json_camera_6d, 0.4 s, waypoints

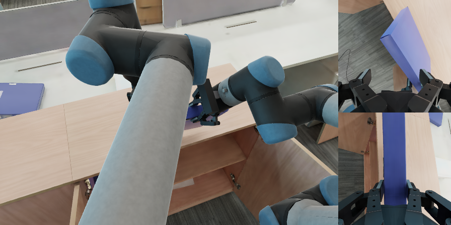R 80 0 780, -51 33 80, -25 -94 23, 36. L -51 -30 654, 19 63 76, 19 -78 60, 85. Camera 1263, 0 -65 -76
{"right": {"position": [0.080, 0.000, 0.780], "rotation": [-0.824, 0.085, -0.561, -0.251, -0.941, 0.225], "gripper": 0.036}, "left": {"position": [-0.051, -0.030, 0.654], "rotation": [-0.963, -0.030, 0.269, 0.191, -0.779, 0.597], "gripper": 0.085}}

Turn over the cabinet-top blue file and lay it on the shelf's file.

{"right": {"position": [0.082, -0.014, 0.763], "rotation": [-0.822, 0.037, -0.568, -0.282, -0.893, 0.351], "gripper": 0.000}, "left": {"position": [-0.039, -0.037, 0.655], "rotation": [-0.980, 0.108, 0.170, 0.021, -0.786, 0.618], "gripper": 0.085}}
